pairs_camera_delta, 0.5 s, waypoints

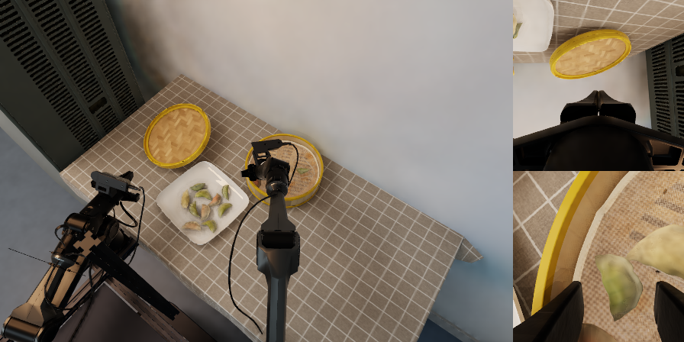R 4 1 1179, -24 4 97, 96 -14 24, 40. L -389 14 1052, 27 -58 77, -95 -31 11, 0. Camera 1061, 0 -52 -85

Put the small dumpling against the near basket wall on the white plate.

R: position x=-1 y=+3 z=+9 rotation rx=-0.3 ry=+0.1 rz=-0.6 grip=-1 | L: position x=+0 y=+0 z=+0 rotation rx=+0.0 ry=+0.1 rz=-0.1
